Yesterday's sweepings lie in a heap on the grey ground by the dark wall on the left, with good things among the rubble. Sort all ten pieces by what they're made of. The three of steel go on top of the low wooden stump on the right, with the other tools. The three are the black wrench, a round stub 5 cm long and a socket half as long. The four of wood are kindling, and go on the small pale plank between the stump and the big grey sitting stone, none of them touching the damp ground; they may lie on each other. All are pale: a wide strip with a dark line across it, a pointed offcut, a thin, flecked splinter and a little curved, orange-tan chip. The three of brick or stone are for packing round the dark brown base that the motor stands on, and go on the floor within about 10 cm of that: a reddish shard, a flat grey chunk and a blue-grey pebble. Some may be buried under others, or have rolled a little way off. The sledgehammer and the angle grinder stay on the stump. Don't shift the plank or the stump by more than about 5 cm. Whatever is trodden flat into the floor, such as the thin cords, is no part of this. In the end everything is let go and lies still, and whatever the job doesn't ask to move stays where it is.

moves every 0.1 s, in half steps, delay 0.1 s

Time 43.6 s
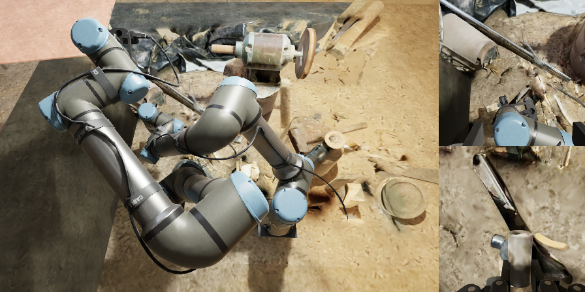C562 R425771409496598520519521404022 L434654397504589546600499493087

R540486499
R516492501
hold
hold
R534486498
R568474496498502500490
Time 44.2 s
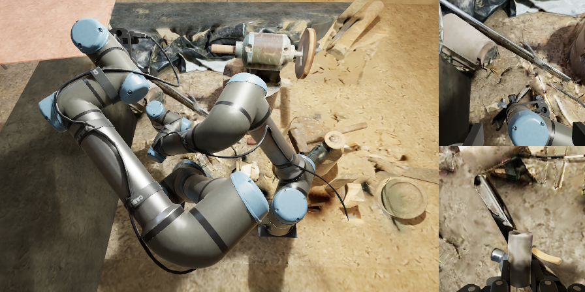C562 R433768409496598520519521404022 L434654397504589546600499493087

R612458495496504500490
R630452494492506499490
R648448493492506499490
R652448492490506499490
R654450490492506499490
